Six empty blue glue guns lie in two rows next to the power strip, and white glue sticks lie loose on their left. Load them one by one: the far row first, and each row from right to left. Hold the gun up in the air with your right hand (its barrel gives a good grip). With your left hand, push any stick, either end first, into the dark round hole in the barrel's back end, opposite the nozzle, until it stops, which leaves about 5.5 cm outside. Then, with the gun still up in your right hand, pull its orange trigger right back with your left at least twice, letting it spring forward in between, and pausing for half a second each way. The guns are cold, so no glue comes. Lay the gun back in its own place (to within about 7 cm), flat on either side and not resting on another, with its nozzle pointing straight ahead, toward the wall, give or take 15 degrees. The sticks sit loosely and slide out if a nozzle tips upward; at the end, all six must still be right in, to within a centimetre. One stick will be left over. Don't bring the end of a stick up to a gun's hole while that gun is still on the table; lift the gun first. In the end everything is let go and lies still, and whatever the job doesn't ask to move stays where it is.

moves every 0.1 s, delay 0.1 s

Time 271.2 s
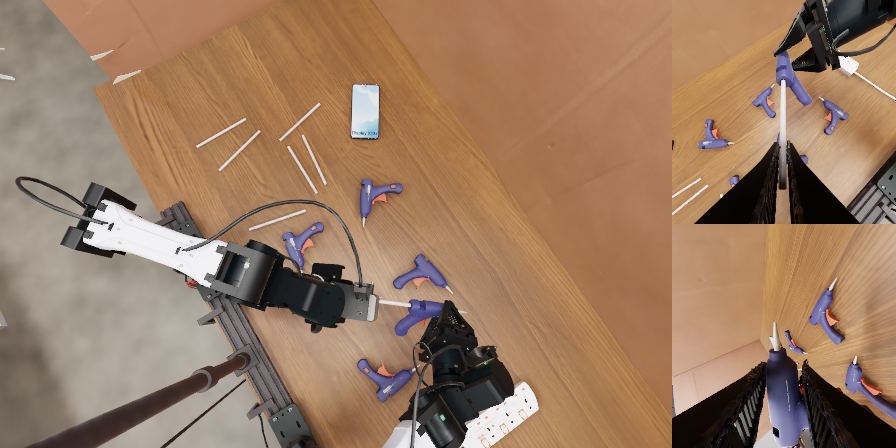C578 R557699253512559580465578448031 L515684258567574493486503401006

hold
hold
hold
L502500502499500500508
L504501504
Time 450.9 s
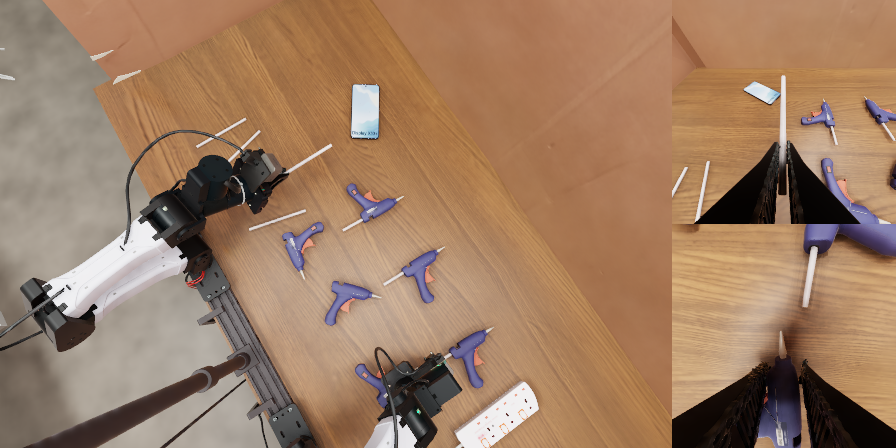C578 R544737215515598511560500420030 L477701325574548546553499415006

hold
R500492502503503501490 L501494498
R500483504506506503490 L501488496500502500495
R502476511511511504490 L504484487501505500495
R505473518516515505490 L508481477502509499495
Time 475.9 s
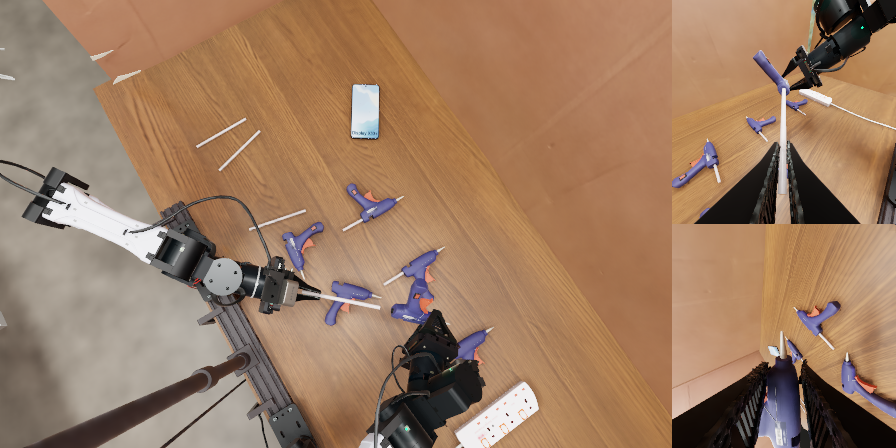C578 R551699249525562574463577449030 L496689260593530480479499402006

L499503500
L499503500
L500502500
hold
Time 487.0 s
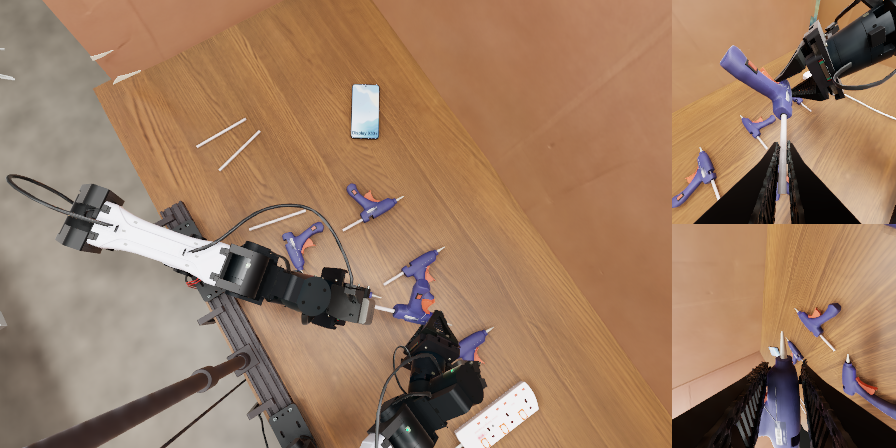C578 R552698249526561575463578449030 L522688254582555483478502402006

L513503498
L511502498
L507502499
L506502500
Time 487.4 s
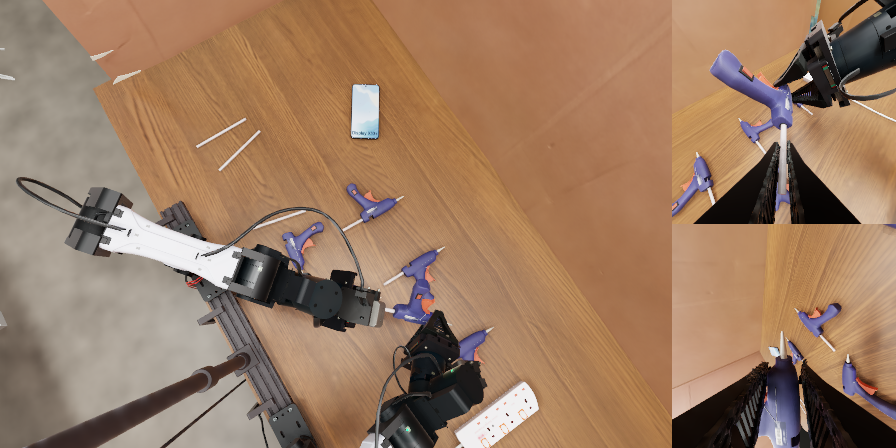C578 R552698249526561575463578449030 L525689254582555483479502402006

L507502500
L509502499
L508502499
L505501500
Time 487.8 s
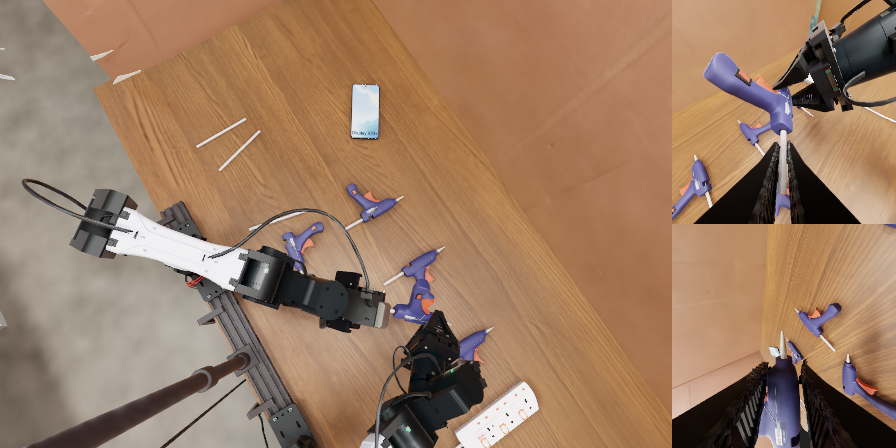C578 R552698249527561574463578449030 L527689253582555483478502402006

L503501501
L503501501
L503501501
L503501501
R498499501 L502500501
R497499501
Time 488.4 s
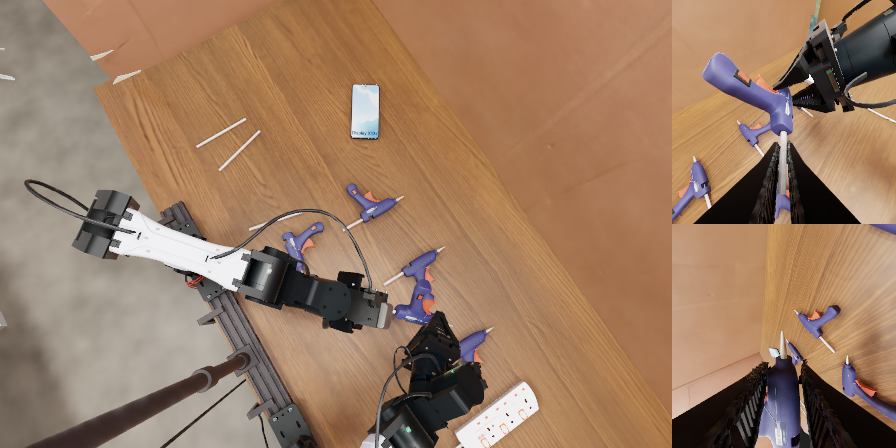C578 R552699248527562574463578449030 L527690253582555482478502402006

R497499502
R497499502
R497499502
R497499502
R497499502
R497499502
R497499502 L500500501500499500530
R497499502 L500500501500499500530
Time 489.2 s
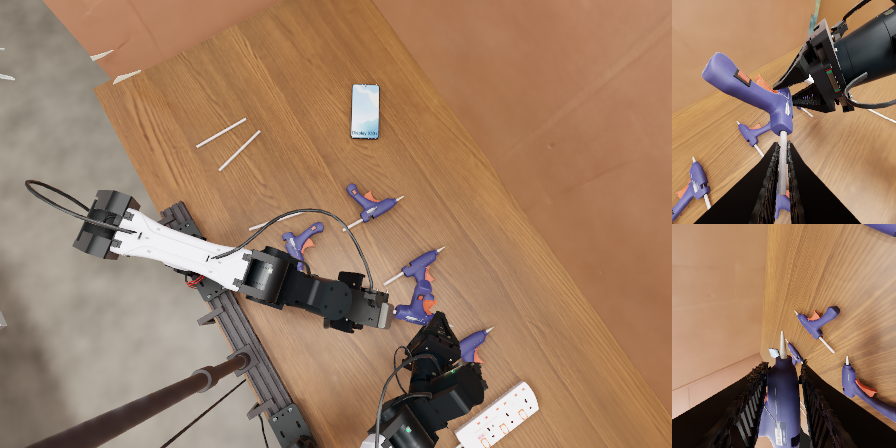C578 R551699249525562574462577448030 L528689254582555484479502402020

R502498501 L498501498500500501516
R507499497500503498490 L496503493
R508499497499503498490 L496503493499503501500
R507499497499503498490 L496503493499503501500
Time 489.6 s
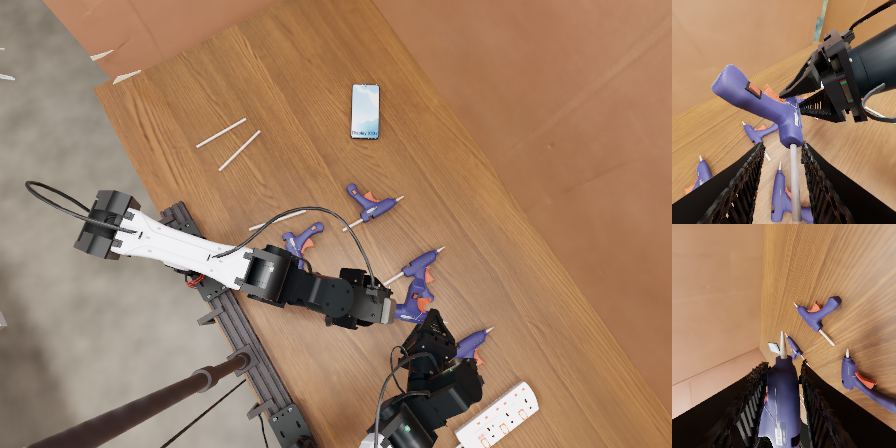C578 R550699250523561576463577449030 L529689255583554486481503402036

R507500497499503498490 L492492495499503501520
R506500497499502498490 L487481496499503501520
R500504502500494499490 L485475497495506498510
R494507506500485500490 L485469497491508493500
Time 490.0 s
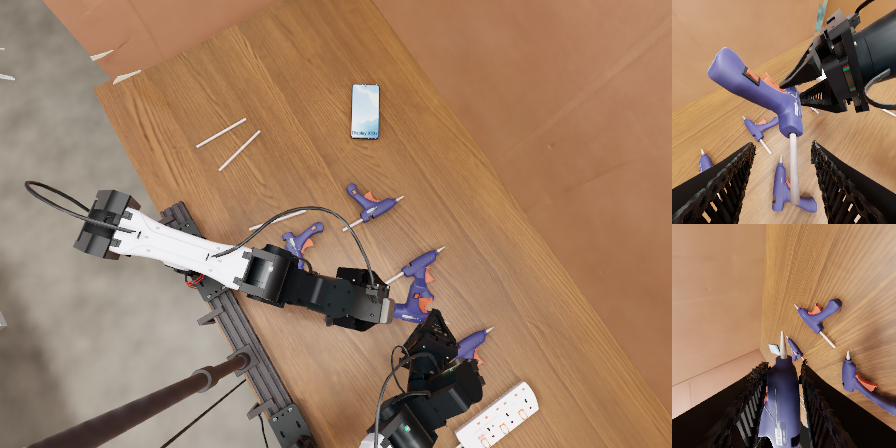C578 R550699250523561576465578448030 L526686255581556484479502402056

R489511511501478501490 L485479499489510493500
R487510514502473501490 L485494504490510494500
R486503517504471500490 L483513505491511497500
R486499518506470498490 L482520504492513498500
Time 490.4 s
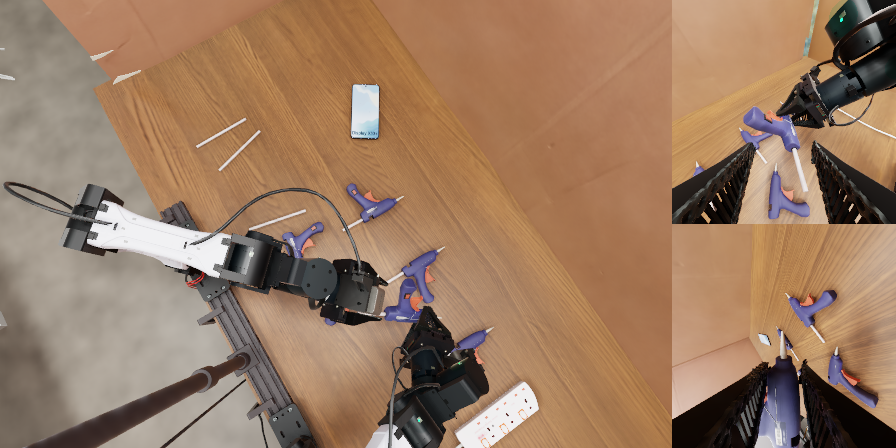C578 R546705252502564577474575438030 L523682258585546473474493404056

R485499518507470498490 L481519504492514496526
R485500517507470498490 L480517503493514495526
R486501516507470499490 L478517501494514495512
R487500516508471498490 L480517500495514495500
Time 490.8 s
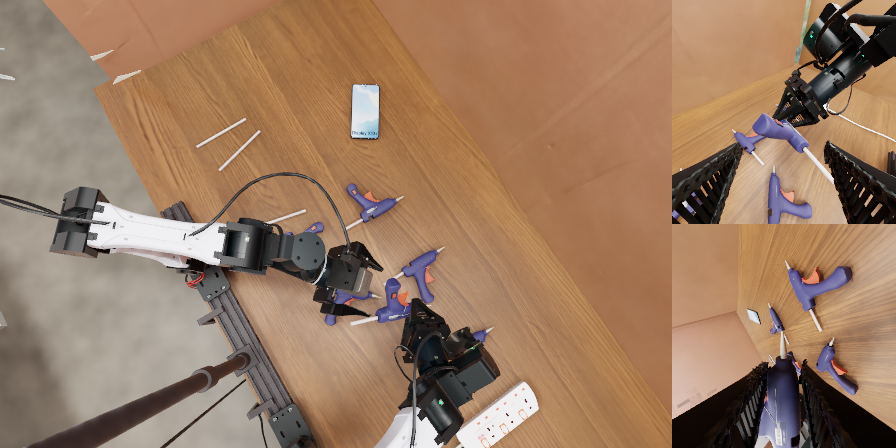C578 R542708255482564575488574434030 L521685262585538464466487407081

R491497514509477497490 L483514498496512496500
R492495513509480497490 L485514497497511497500
R493495512508483499490 L486513497498510497500
R493497512507484500490 L487513499498509496500
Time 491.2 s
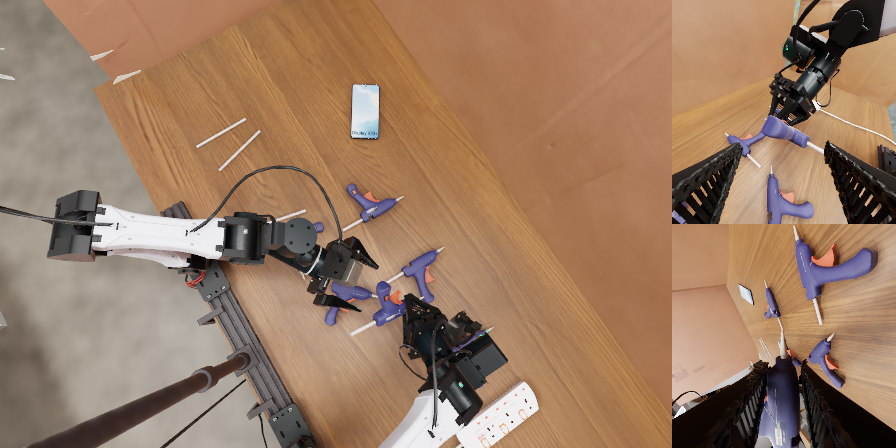C578 R541709257469562572501576435030 L519687263584532456459485410081

R492499512506485500490 L487512499498508497500
R491499512506485500490 L488513499498508497500
R491498513507485500490 L490513500499508497500
R492498512507487501490 L490514499499507498500
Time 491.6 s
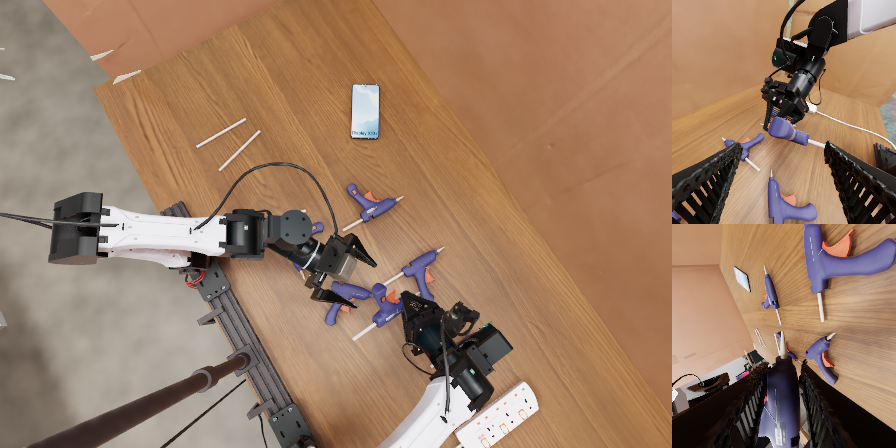C578 R539711258459562567511576436030 L518688265584524452454486412081

R494497510506491501490 L491516497500506501500
R495496509506494501490 L492516496500505502500
R496495508505496502490 L493514497500504502500
R496495507504497503490 L493514498501503502500
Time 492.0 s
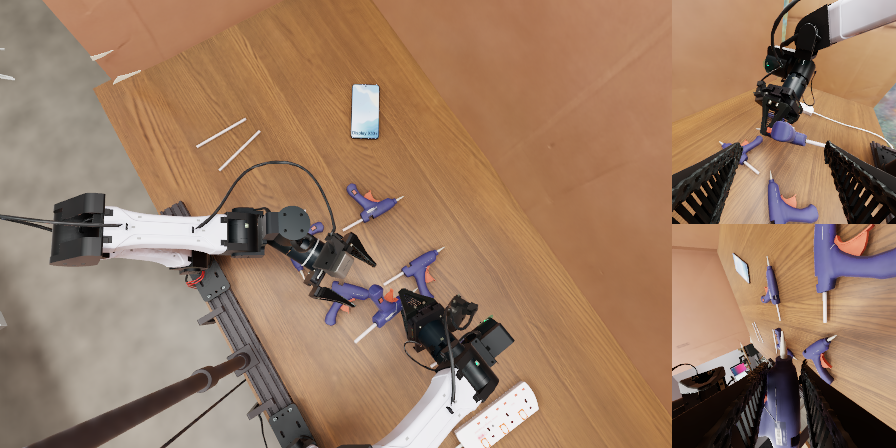C578 R539711259457561566515577438030 L517688264583523449451486414081

R496495507503498504490 L493514498501503502500
R496496507503498504490 L495510499
R496497506503499503490 L497505499
R497498503502499502490 L499502499
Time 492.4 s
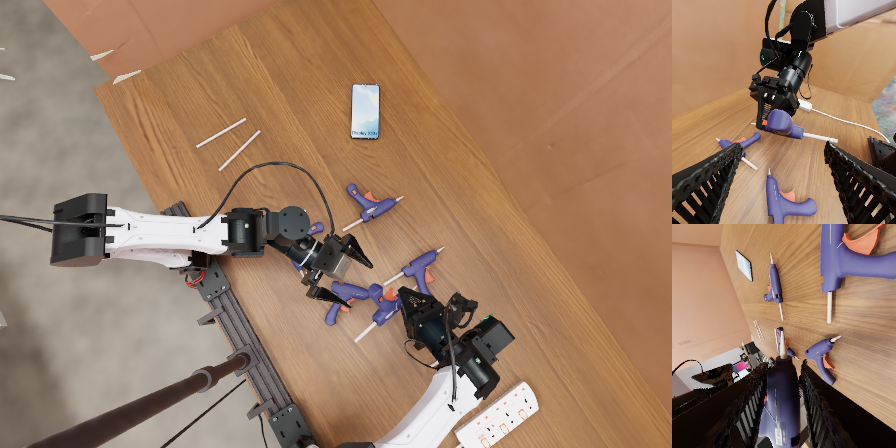C578 R538710260455559567515579440030 L516691264582525448450486415081

R498498501
hold
hold
hold
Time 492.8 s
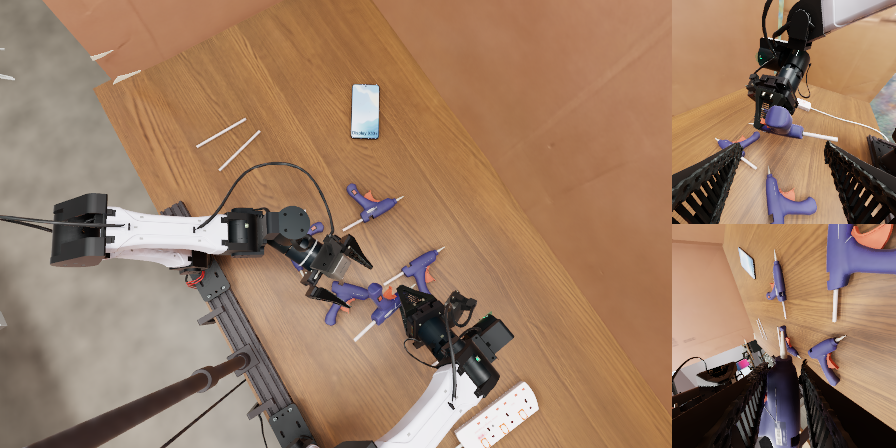C578 R538710261454558567514580441030 L516691264581525447449486415081

hold
L507503496
L515506492499499501500
L520509489
L522505488498498501500
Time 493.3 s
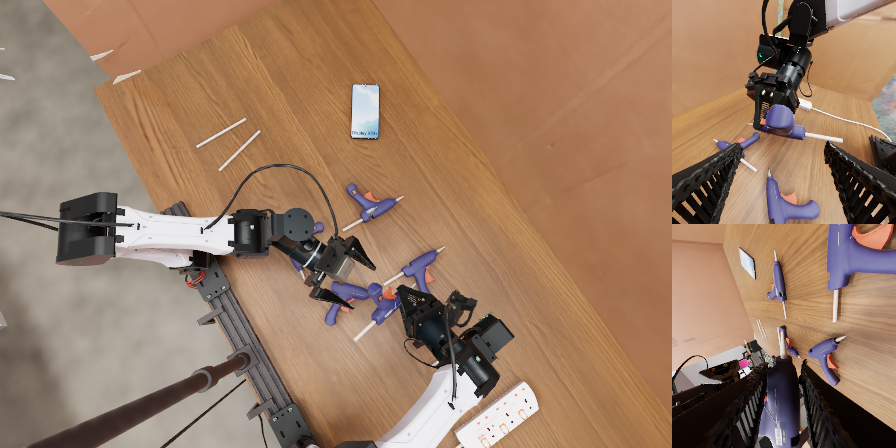C578 R538710261454558567514580441030 L519696261580526446449485416081

L523498491498497499500
L522492493498497498500
L518488495498497498500
L516486496499497497500
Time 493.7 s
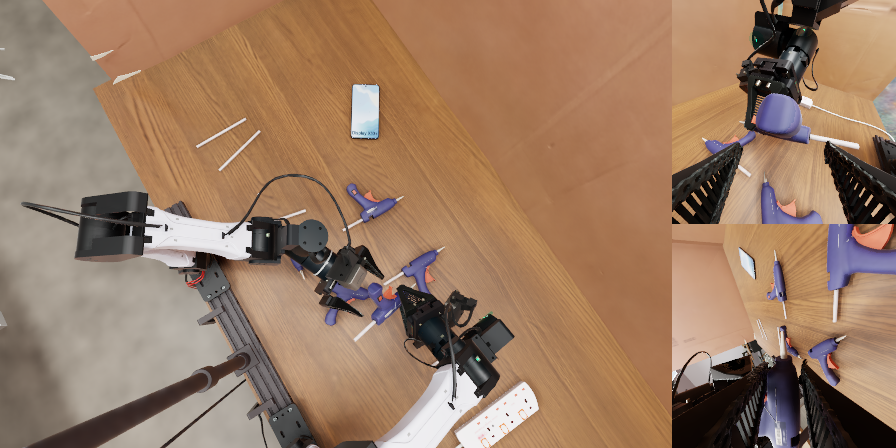C578 R538710261454558567514580441030 L523699259580527446449483416081

L516486496499498497500
L516487496499498497500
L516487495498498497500
L516487495498498497500
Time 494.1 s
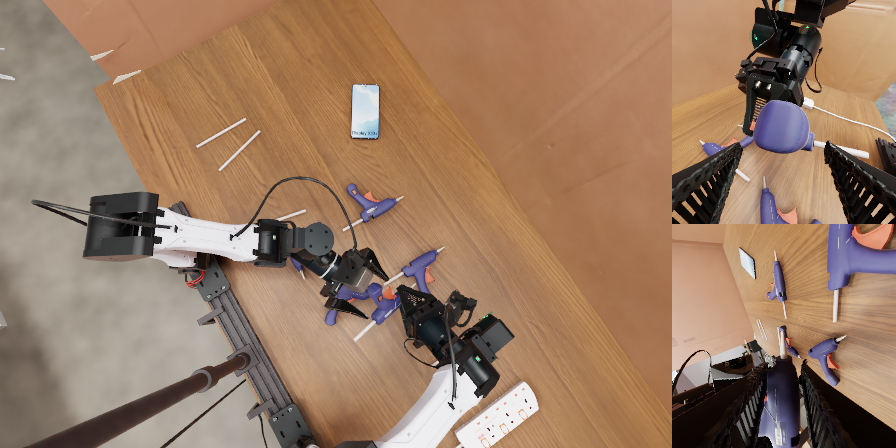C578 R538710261454558567514580441030 L525700258580527446449483416081

L515487495498498497500
L513487497499498497500
L510486498499498498500
L509484498499498497500
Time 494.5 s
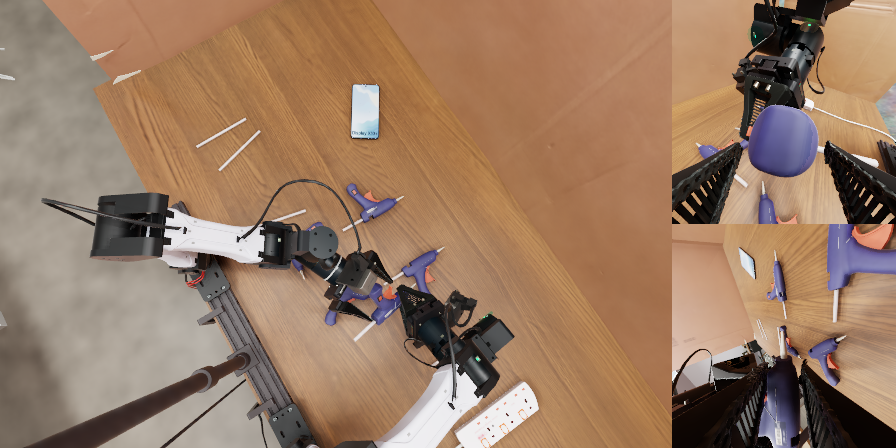C578 R538710261454558567514580441030 L527701257580527446449482416081

L509484498499498497500
L508485498499498497500
L508485499499498497500
L507489499499498498460
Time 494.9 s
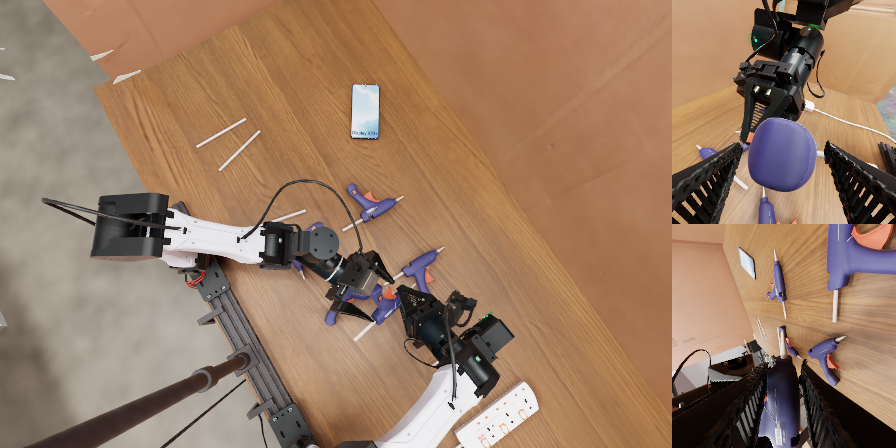C578 R538710261454558567514580441030 L528699257581525447450483415081

L504493500500499499460
L502497500500499500460
L501497499500501500474
L502498502501499499485
